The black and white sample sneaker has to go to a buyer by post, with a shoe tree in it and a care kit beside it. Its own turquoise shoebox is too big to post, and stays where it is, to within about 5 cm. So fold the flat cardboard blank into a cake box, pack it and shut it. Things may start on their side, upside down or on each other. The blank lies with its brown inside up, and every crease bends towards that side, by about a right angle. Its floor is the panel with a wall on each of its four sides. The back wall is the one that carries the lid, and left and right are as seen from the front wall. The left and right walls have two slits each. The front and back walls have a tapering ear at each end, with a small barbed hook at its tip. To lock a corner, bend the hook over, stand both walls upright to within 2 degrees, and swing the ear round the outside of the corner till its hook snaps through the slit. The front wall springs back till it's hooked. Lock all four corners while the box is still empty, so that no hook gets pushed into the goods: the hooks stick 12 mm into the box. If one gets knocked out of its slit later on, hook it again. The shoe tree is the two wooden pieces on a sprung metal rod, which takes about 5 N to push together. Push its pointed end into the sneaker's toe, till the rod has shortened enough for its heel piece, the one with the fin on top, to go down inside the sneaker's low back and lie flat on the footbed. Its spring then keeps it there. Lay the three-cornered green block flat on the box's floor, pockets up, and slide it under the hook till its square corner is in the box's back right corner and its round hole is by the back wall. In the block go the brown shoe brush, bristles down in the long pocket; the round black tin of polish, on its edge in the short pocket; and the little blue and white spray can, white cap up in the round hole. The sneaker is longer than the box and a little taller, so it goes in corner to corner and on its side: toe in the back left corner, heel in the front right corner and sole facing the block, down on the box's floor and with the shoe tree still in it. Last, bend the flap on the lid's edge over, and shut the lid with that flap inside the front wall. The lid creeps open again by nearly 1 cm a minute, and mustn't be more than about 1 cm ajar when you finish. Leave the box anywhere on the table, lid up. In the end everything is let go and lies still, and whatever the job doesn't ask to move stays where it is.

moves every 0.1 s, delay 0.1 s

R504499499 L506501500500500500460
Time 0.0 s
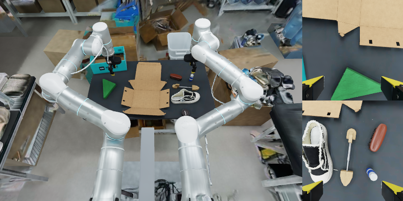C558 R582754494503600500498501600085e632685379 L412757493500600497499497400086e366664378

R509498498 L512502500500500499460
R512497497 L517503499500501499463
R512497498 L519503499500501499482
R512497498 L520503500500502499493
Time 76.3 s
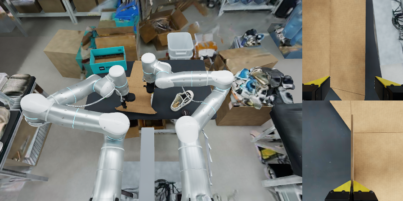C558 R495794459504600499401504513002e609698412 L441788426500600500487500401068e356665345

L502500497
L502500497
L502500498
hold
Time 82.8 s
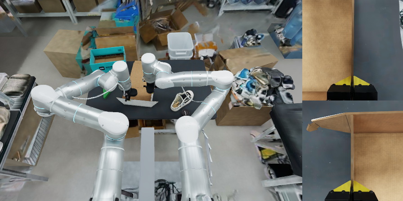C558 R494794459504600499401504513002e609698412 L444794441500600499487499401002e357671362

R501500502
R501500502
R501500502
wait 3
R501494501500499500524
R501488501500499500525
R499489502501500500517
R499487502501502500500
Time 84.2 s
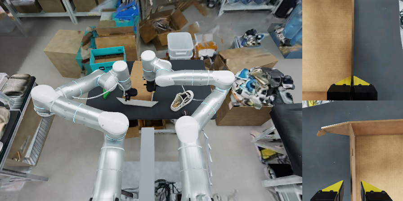C558 R495788459505600499401505515026e609698411 L444794441500600499487499401002e357671362

R499488499
R503492495501508501474
R506494490501516500474
R508494488501516500488
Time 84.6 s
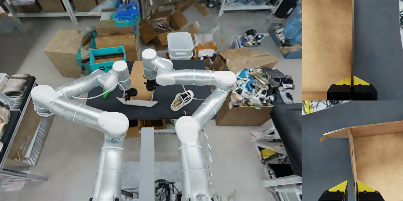C558 R497784458504600499404504527006e611697409 L444794441500600499487499401002e357671362

R508495486501513501500
R507496488501511501500
R507497488501513501500
R506497487501516501500
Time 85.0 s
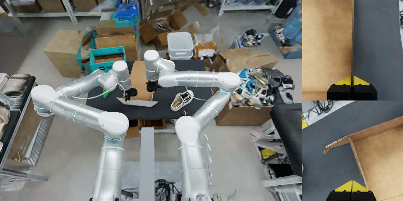C558 R500783453504600499412504547000e615696406 L444794441500600499487499401002e357671362

R507498486501518501500
R507498486501518501500
R508498486501517500500
R508499486501517500500
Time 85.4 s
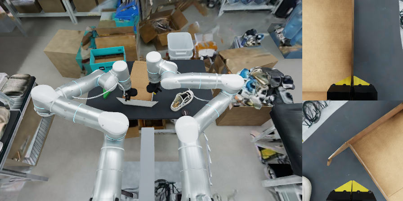C558 R503782449503600500428502570000e619695402 L444794441500600499487499401002e357671362

R505499490500509501500
R505500490500509501500
R507500489501516501500
R508501486501518500500
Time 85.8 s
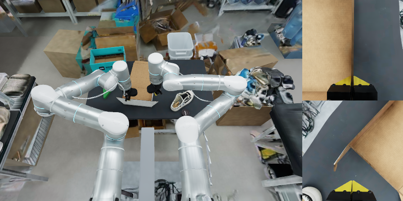C558 R506782445502600500444501583000e622695398 L444794441500600499487499401002e357671362

R508502487500518500500
R507504487500515501500
R508505487500513501500
R508505486500511500500
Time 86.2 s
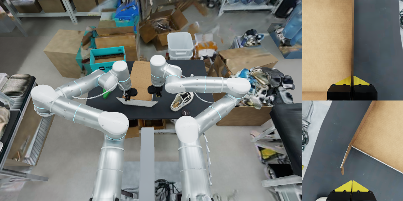C558 R509783441501600500468500595000e625694393 L444794441500600499487499401002e357671362

R507507487500511500500
R507509488500513501500
R507509489500512500500
R506510491500508500500
